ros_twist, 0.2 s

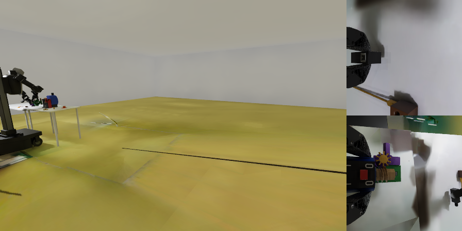R 325 82 114, 7 49 -87, 99 -10 2, 62. L 463 444 11, 49 4 -87, -9 100 0, 22. Camera -1644 -3842 562, 90 38 -21, 39 -92 0

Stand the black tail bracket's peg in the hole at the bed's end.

right_twist: {linear: {x: 0.000, y: 0.000, z: 0.000}, angular: {x: 0.00, y: 0.00, z: 0.00}}
right_gripper: {position: 0.021}
left_twist: {linear: {x: -0.003, y: -0.001, z: 0.099}, angular: {x: 0.00, y: 0.00, z: 0.00}}
left_gripper: {position: 0.000}
